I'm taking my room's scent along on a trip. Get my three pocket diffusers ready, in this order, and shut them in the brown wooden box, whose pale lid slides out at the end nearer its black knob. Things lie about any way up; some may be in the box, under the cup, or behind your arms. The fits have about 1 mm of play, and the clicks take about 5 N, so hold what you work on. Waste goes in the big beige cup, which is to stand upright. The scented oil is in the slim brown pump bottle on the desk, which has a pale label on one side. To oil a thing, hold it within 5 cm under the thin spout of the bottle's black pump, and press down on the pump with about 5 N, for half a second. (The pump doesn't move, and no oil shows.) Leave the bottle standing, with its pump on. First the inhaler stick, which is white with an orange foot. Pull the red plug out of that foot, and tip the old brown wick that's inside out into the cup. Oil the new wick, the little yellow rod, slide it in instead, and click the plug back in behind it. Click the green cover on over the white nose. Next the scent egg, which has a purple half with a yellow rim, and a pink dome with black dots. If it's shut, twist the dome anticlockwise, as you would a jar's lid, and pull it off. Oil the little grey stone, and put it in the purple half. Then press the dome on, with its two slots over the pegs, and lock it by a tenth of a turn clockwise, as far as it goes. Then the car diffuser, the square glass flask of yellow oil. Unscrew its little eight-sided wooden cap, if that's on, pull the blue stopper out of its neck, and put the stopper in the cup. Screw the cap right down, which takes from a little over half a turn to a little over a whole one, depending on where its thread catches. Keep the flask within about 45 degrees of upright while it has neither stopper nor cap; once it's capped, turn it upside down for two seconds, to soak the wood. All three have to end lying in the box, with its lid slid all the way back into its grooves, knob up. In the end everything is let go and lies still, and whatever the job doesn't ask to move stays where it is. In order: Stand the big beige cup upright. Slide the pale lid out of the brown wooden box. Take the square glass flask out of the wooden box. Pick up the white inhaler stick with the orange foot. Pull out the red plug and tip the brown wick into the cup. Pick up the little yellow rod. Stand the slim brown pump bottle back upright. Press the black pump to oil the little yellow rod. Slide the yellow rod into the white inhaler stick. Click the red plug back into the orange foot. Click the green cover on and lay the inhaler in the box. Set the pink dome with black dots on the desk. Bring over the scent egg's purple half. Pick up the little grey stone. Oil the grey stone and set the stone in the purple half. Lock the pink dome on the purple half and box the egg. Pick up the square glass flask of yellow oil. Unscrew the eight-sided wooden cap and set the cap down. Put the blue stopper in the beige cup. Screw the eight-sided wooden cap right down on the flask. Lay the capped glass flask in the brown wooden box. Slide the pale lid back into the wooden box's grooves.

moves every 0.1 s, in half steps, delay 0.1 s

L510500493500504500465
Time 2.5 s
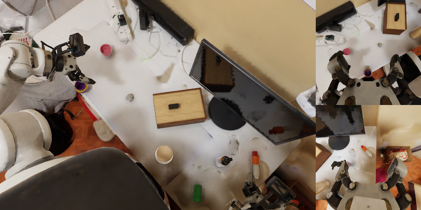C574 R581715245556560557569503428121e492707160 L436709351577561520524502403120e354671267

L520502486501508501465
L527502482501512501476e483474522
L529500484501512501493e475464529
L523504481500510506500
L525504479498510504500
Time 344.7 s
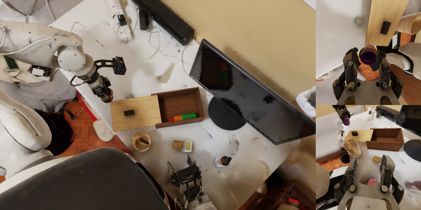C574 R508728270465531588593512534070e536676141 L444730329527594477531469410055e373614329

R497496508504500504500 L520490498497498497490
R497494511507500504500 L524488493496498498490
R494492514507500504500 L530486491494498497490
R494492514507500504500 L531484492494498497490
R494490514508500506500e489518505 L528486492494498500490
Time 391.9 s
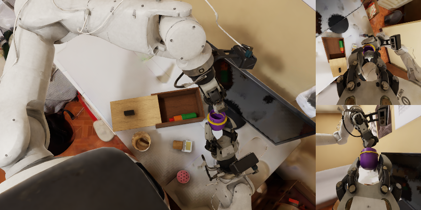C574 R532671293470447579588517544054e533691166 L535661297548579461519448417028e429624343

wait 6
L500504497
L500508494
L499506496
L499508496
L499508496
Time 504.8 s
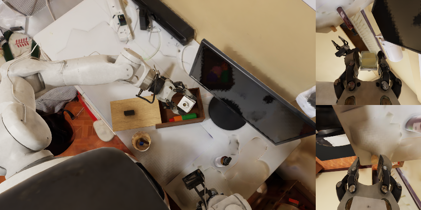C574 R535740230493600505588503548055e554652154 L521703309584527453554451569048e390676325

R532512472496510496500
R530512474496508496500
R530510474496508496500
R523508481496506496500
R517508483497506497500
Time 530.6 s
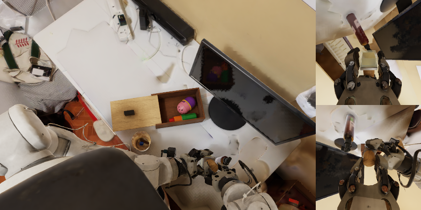C574 R535716261484587546403496476035e556636157 L539726267588544518506453588047e408704278

L502496496
L502498496
L502498496
L500496497
L500496497
L502498496
L502498496
L500498497
L500498497
L502498496
L502498496
L500498497
L500498497
L502498496
L502498496
L500498497
L500498497
L502498496
L502498496
L500498497
L500498497
L502498496
L502498496
L500498497
L500498497
L502498496
L502498496
L500498497
R499500501500500500520 L500498497
R499500501500500500520 L500498497
R500500500500500500517 L500498497
R510500499
R510500499
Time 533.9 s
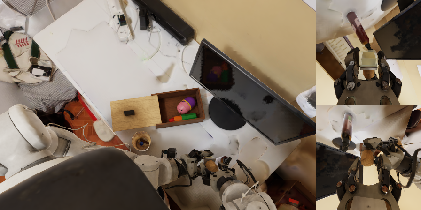C574 R534715262483587546403495474053e556635157 L539726266588544517506453588047e408704278

R511502497
R511502497
R511502497
R511502497
R511502497
R511502497
R510502499508464479500
R506500500515424458500
R506500500517410451500
R503498500515408452500
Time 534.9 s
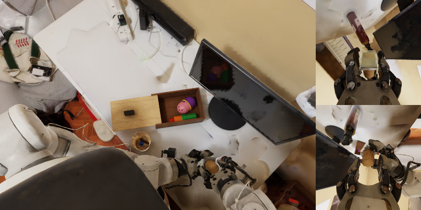C574 R534716261484587546420516442053e556635157 L539726266588544517506453588047e408704278

R503500500515410452500
R504498502518410452500
R503500500517410454500
R503500500517408451500
R501500499517406448500
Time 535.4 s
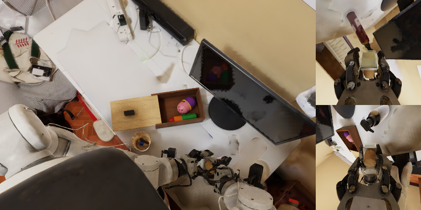C574 R535716261483587546500547412053e556632158 L539726266588544517506453588047e408704278

R501500499517400448500e499452523
R502500496515398447500e498444527
R506500494515402447500
R507500496517408448500
R504500496515410449500
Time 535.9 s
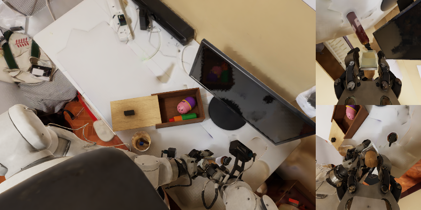C574 R535716261483587546584537460053e556623163 L539726266588544517506453588047e408704278

R502500496514408451500
R501500499515408452500
R503500497517410451500
R503500497517410451500e490462521
R500500497515408452500e490462524
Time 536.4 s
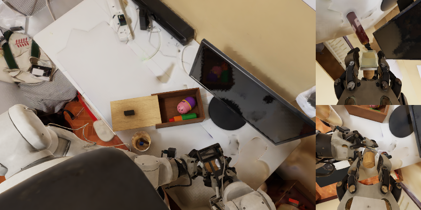C574 R535716261484587546590494543053e555615167 L539726266588544517506453588047e408704278

R503500497514408451500
R503500497517408451500
R501498499517408451500
R500500497515410452500
R499500499515410452500
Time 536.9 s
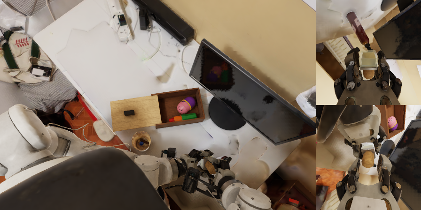C574 R536716262485587546516456588053e553609171 L539726266588544517506453588047e408704278

R500500497508448473460
R500500497500486494460
R503500500500500500460
R503498500501500499463
R501498501501500499463e497492506
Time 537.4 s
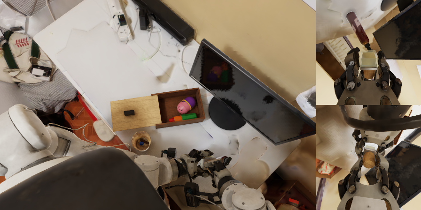C574 R535716261484588546481452586038e552607173 L539726266588544517506453588047e408704278

R501498501499500499463e497492506
hold
hold
hold
hold
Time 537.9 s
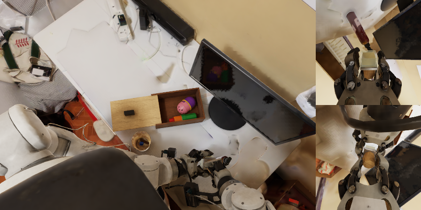C574 R535716261484588545481452586038e552606173 L539726266588544517506453588047e408704278

R503500500498518510490
R503500500494538520490
R501500501489564532490
R501500501486580541490
R501500501485586545490
R500500500485586545490
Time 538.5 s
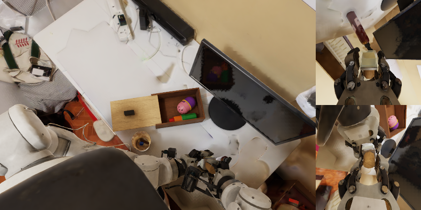C574 R535716261484588545538463585038e553610171 L539726266588544517506453588047e408704278

R501500499485586545490
R501500499485586545490
R500500500485586545490e503510494
R499500499483586546490e503510494
R499500499483586546490
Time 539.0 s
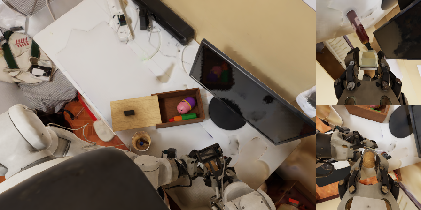C574 R536716261484588546596502529038e554614168 L539725265588543517506453588047e408704278

R499500499485586545490
R496500498485586545490
R496500498483586546490
R496500498485584548490
R496500501486584546490
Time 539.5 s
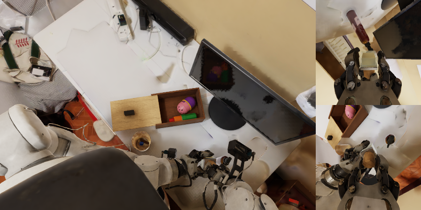C574 R536716261485588545577539450038e556620164 L539725265588543517506453588047e408704278

R496500501486586546490
R494498500485586548490
R494498500491550528465e500516492
R496498501500512508463e500498500
R497498500501500501464
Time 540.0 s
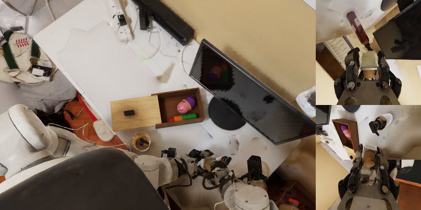C574 R535716261484588545518548414038e556629160 L539726266588544517506453588047e408704278

R497498500500500500464
hold
hold
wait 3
R497498500500498500518
R497500500501498501518
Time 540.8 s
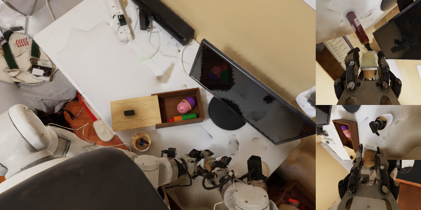C574 R535716261484588545518548414038e556628160 L539726266588544517506453588047e408704278

R497500500501500501515
R504502499 L501496499
R504504499 L501496499
R504504499 L501496499
R503504497 L501496499
R503504497 L501496499
R504504499
R504504499
R503504497
R504492493
R507482487
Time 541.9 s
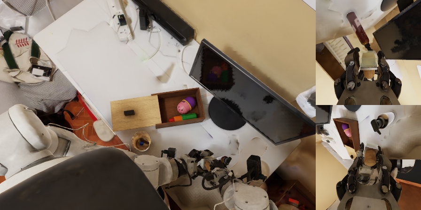C574 R535715261483587546519549415053e556627160 L539726266588544517506453588047e408704278

R509476486
R509476486
R507484490e495480491
R507484490e493476493 L500498503503498500490
R509480486 L497498506506498500490
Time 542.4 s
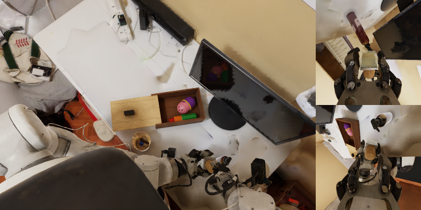C574 R536710258483587546518549415053e555625156 L539726266588544518506453588047e408704278

R510476485 L497498506
R510476485 L498498507504500499490
R507486490 L498500507
R506496494e496482501 L494496514510502502490
R504502496e497480506 L490492524516502502490
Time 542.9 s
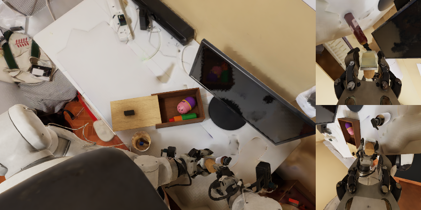C574 R537704256483587546518549415053e553622152 L539725267588543520506449586047e407704279

R504502496 L489490529520502500490
R503504497 L494494520514500500490
R501504499 L493494518513500502490
L491492522517502500490
Re498486507 L489490529520502500490
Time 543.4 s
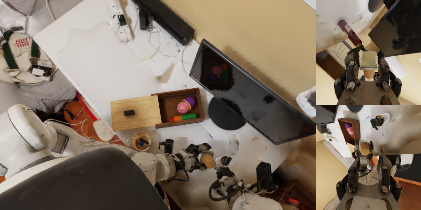C574 R537704255483587546518549415053e553619153 L537723273588541525507438578047e406703283

Re498484510 L489492529520502503490
R504502499 L494492520513500502490
R503502497 L494492520514500500490
R503504497 L491492522517502500490
R503504497 L488492528518502502490
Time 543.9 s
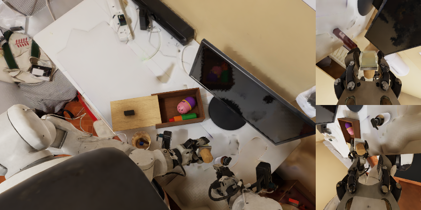C574 R537704255483587546518549415053e552617154 L535720279588538530508427568047e405702287

R504504499 L489490529520502503490e488496511
R504504499 L492492521514500500490e490498504
R504504499e498488507 L491494522513500499490
R504504499e498488507 L488496525517502503490
R506502497 L490494527520502503490
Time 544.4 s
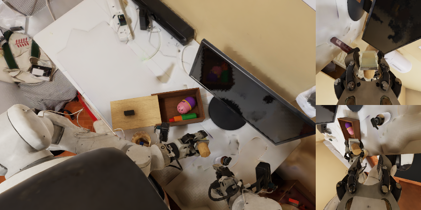C574 R536704255483587546518549415053e552616154 L533718285588534534510418557047e403701291

R504502499 L491488528520500500490
R504502499 L491494520514500500490
R504504499 L491494520513500502490
R504504499 L491492525516502502490
R504504499 L489488529520502500490
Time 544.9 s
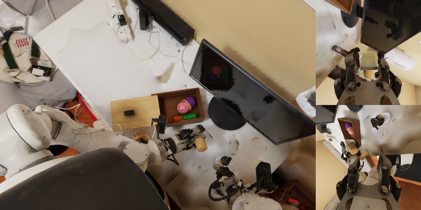C574 R537704255483587546518549415053e552616154 L530716290588530538511411544047e401699295

R504504499 L489490529521502502490
R504504499 L494494520513500502490
L492492521514500500490e490496507
Re498490507 L491490525518502502490
Re498490507 L487494529518500502490
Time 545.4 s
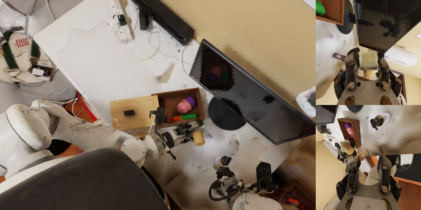C574 R537705255483587546518549415053e552616154 L529713296588524541512405530047e399698299

L489492529518500502490
L492494521513500502490
L492492524514502500490
L490490527518502502490
L489490529521500502490
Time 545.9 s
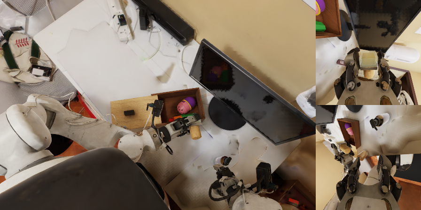C574 R537705255483587546518548414053e552614155 L526711301588520543514402517047e397695303

L491488528520500500490
L492494521513500502490
L491494522514502503490
L491490525518502502490
L489488529520502500490e487488512
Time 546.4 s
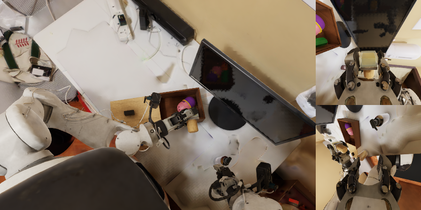C574 R537705255483587546518548414053e552614155 L524708307588514545515401502047e395692308

L489490529520500500490e486488511
L491498522513498502490
L490498521517500503490
L488494525525502503490
L488494528528502503490
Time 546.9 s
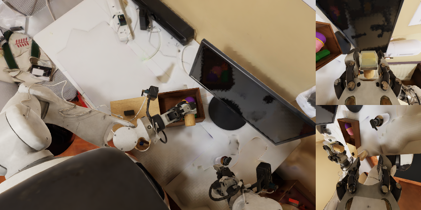C574 R537705255483587546518548414053e552614155 L522705312589507546515402486047e392689311

L485496522531502504490
L483496519537502504490
L483500511541502505490
L483502502542502504490
L483504497540502504490e492496500
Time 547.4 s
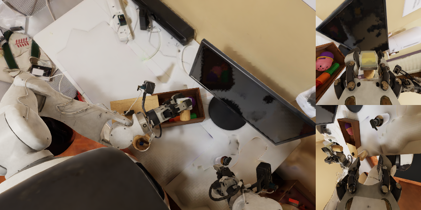C574 R537705255483587546518548414053e552614155 L519703316590496544517410459047e390685315

L484506498541502505490e490498498
L483508497539500507490
L483510497538500505490
L483508494540502504490
L484506498540502504490
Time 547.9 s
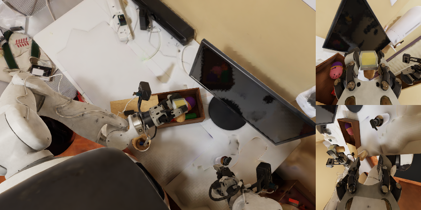C574 R537705255483587546518548414053e552614155 L516702313591483539517431429047e389684316

L490504501523502503490
L491504503521500505490
L490500498528500503490
L490504498527502502490
L490504501524502502490
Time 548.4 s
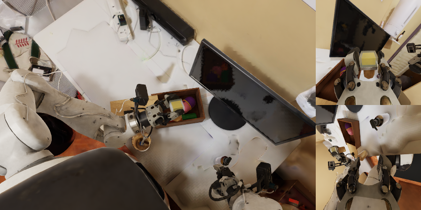C574 R537705255483587546518548414053e552614155 L513702312592476532518453414047e389682318

L490502501524500502490
L490502501524500502490
L493504501518500502490
L491504503518500502490
L492502500523502503490
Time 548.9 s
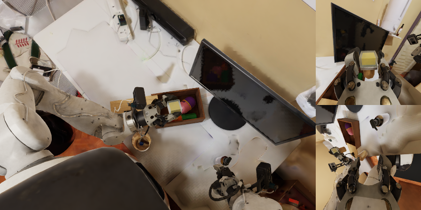C574 R537705255483587546518548414053e552614155 L511702310592471525517472405047e388680320

L490502501525502503490e490494501
L493502501518500502490e490498498
L491506505517498503490
L490506501523500503490
L489506500525502503490
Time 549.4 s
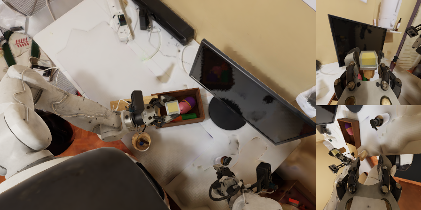C574 R537705255483587546518548414053e552614155 L509701309593468518516490402047e387679320

L493504501518500502490
L497504506507500502490
L498504504
L498502504
L498502504
L498502504
L498502504
L498502504
hold
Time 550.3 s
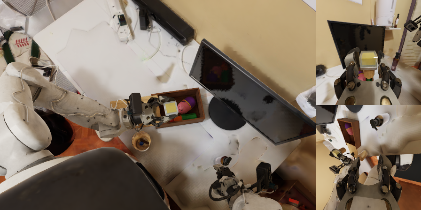C574 R537705255483587546518548414053e552614155 L508702309593467514515500401047e387678322

hold
hold
hold
hold
hold
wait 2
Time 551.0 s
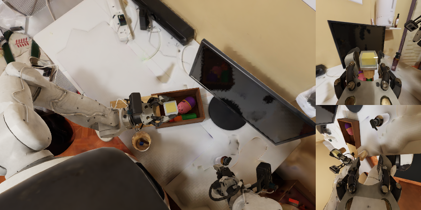C574 R537705255483587546518548414053e552614155 L508702309594468514515500401047e387677322

hold
hold
hold
hold
hold
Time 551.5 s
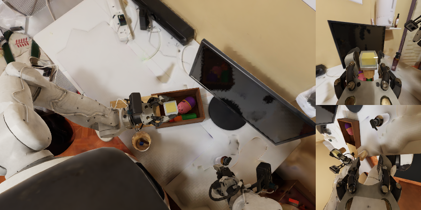C574 R537705255483587546518548414053e552614155 L508702309594468514515500401047e387677322

hold
hold
hold
hold
hold
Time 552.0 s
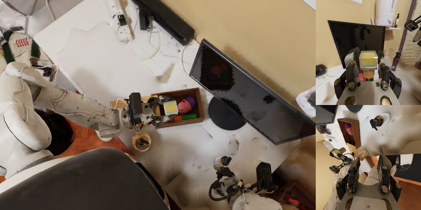C574 R537705255483587546518548414053e552614155 L508702309594468514515500401047e387677322

hold
hold
hold
hold
R496498507506496503500 L504500499493502501490
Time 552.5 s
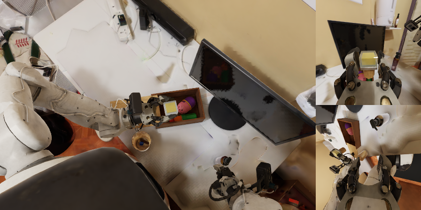C574 R537705255483587546518548414053e552614155 L508702309594468514515500401047e387677322

R494498514513494507500 L507500499486504500490
R494498520518494513500 L511494497476506498490
R491500522521492516500 L514492497470506498490
R494502517517494512500 L511492495477504499490
R494502517517494512500 L510492496477504499490
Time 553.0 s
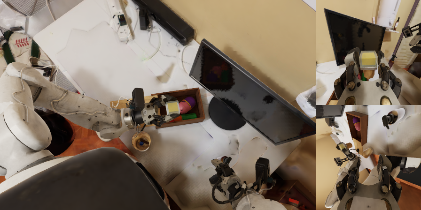C574 R535703260473578556519562423053e553618154 L510702309594471516511483402047e387678322

R490498524522492515500 L513494496470506498490
R495500518518494513500 L510494496476506498490
R494502517517492515500 L510496493477506499490
R492498524522490515500 L511496495472506499490
R494502520515494510500 L510494496477506499490
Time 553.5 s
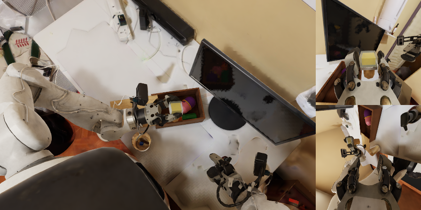C574 R532702266459562567515577438053e554623155 L513702309595475517507462408047e387678321

R493504518515494513500 L511494495476506498490
R488498525522490515500 L513494496472506499490e496508490
R493504518517494512500 L510492496479506498490e495508489
R493502518517494512500 L507494496476506498490
R490498524521490516500 L510498496470506501490
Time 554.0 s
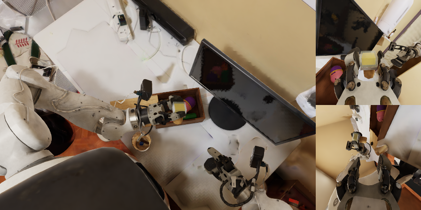C574 R530701271449546573510587453053e556629159 L515701309596478517502443418047e387679320

R493504518515492513500 L510494493477504499490
R493504518517494512500 L511494495476506498490
R490498524522492515500 L513496496470508498490
R491502520517492512500 L510492496479504498490
R491504520515494513500 L511490495479504498490
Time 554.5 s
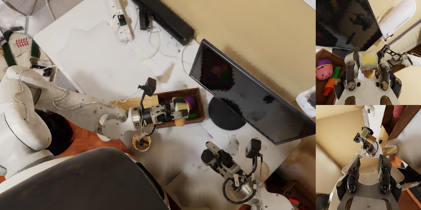C574 R528700277439525575502595470053e558637166 L518702309597483517498425433047e387680320

R491500522519492515500 L511492495475506499490
R491504520518492513500 L513492496476506498490
R494504520515494510500 L511490497479506498490
R493500518514494512500 L510492496480504497490
R494500517514494512500 L509492497482504498490e499508493
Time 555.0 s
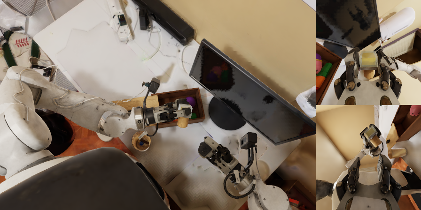C574 R526699282432506573493599485053e558645174 L520701308598486516496413450047e388680320

R495502515514496509500 L510494496483504500490
R496504510507498504500 L504494499490502498490
R497502503 L506494494484504498490
L510496496475506499490
L511494495476506498490
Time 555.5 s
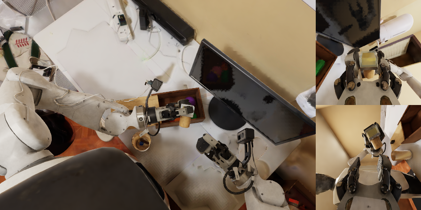C574 R525699284430498571489599492053e557651179 L522701308598489514494407464047e388681319

L511490495479506498490
L510492496479506498490
L511490497479506498490
L509492497484504498490
L509492497484504498490
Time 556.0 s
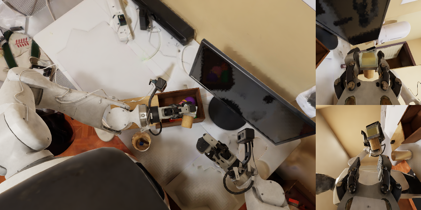C574 R525699284430498571489599492053e557651179 L524701307599491511493402483047e389681319

L510494496479504498490
L513490496479504498490
L510492496484504498490
L509492497484504498490
L510492496480504500490e500508492
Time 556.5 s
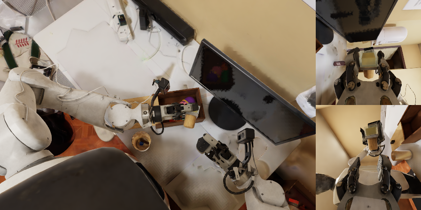C574 R525698284430498571489599492053e557651179 L526701307599493509493400499047e390682319

L511492497479506498490e502510490
L506494497483504497490
L503498500493500498490
hold
hold
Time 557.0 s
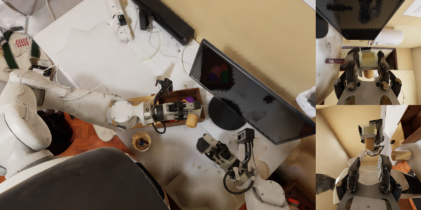C574 R525699284430498571489599492053e557651179 L528699307599493507492401512047e390683318

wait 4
R493502510
R484502518501502501500
R474502528503504503500
R468502528
R474500519
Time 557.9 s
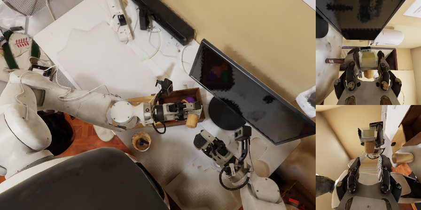C574 R522699288431497573487599493053e557652181 L528700307599493507492401512047e390683318

R480498517
R481498518
R480498517
R487500510
R490500507
